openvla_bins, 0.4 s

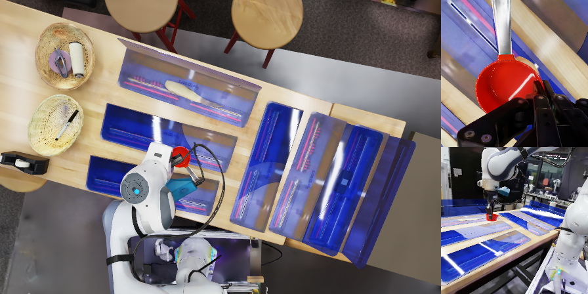R -169 50 1016, 8 -14 99, -87 47 13, 4. Camera 1101, 0 16 -99

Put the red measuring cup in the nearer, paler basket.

82 124 123 127 131 92 0
